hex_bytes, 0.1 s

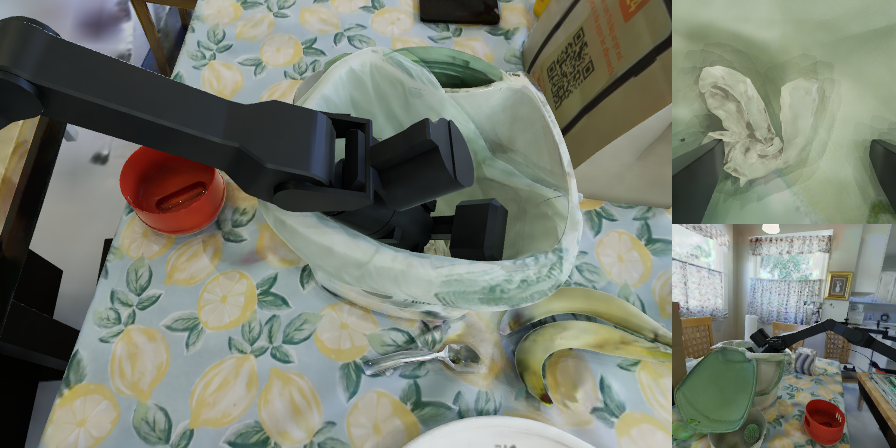R 133 462 191, 66 75 -3, 71 -64 -28, 75. Camera 532, 1 89 45, 100 -1 0

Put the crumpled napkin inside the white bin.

8138237C98058078021D0
